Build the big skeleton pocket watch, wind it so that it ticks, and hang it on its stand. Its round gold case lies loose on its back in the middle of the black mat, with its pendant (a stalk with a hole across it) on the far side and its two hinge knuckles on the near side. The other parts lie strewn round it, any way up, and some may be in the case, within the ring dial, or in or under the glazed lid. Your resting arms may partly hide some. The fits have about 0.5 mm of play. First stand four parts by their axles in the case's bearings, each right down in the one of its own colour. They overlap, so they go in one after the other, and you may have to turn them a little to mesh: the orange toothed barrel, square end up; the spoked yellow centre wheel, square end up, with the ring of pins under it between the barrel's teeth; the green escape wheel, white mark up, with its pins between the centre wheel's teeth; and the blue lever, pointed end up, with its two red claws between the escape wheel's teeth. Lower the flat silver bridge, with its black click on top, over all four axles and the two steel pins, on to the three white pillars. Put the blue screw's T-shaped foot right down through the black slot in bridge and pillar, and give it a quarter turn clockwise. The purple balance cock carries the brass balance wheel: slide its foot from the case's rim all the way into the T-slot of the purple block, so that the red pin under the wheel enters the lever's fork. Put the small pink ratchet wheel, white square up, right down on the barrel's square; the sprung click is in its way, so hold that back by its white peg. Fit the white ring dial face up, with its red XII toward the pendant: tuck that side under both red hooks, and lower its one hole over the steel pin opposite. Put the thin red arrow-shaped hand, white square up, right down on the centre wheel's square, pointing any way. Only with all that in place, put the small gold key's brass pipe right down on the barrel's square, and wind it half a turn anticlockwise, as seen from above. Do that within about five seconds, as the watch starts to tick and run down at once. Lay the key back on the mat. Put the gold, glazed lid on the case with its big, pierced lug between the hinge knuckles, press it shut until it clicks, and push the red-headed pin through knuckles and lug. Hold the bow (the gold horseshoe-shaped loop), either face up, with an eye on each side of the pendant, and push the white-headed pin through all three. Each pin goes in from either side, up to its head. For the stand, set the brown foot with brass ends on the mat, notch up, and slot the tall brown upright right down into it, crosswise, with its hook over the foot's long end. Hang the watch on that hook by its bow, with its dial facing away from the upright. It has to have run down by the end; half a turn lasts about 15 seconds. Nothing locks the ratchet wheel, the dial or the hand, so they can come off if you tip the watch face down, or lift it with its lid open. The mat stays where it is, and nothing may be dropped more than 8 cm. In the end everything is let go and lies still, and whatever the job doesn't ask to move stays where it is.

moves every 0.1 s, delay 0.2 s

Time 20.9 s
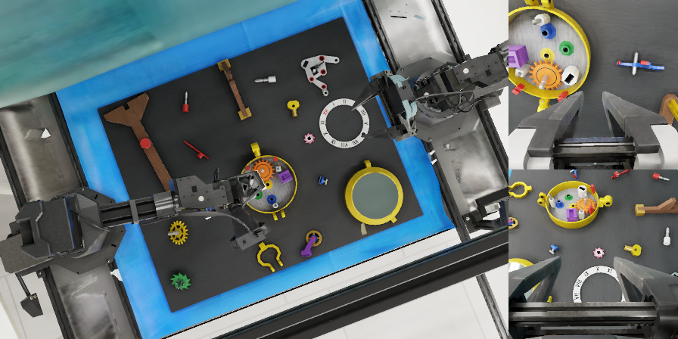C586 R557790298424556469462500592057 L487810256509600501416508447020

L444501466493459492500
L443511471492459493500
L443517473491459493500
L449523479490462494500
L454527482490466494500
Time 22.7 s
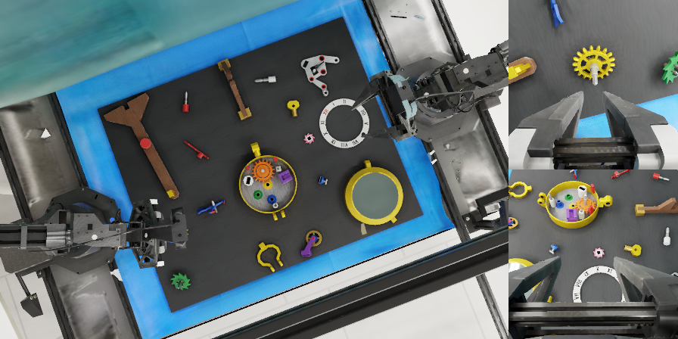C586 R557790298424556469462500592057 L447819235527596499514495401020

hold
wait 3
L502511500501498500500
L504522500501495501500
L504529499501496502500
L502530500501498502500
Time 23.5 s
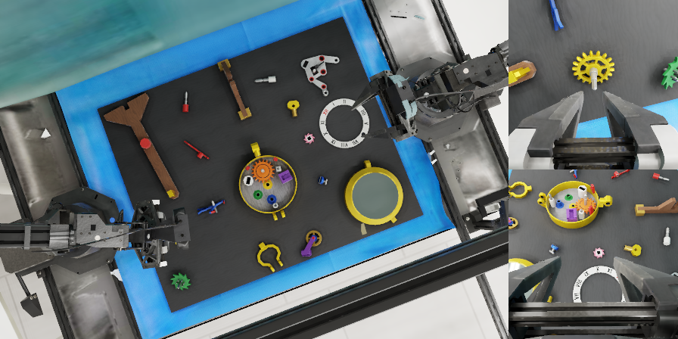C586 R557790298424556469462500592057 L448820235528596500516495401020

L500524500
L499519500
L499511500
L499505500500500500500
L499502500
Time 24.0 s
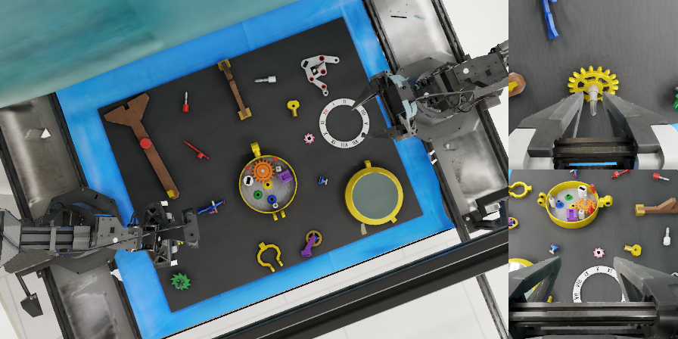C586 R557790298424556469462500592057 L452829235527596502519496402020

L498501500
L497501500
L497501501
L497501501
L496502501
L496501500
L497501500
L497501500
hold
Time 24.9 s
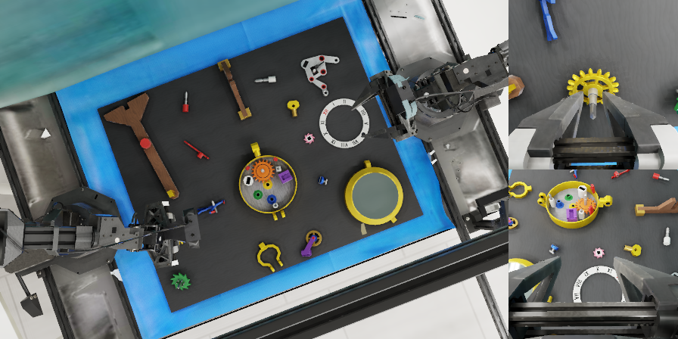C586 R557790298424556469462500592057 L452830234528596502518496402020

hold
hold
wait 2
L500500500500500500480
L500500500500500500480
L500500500500500500492
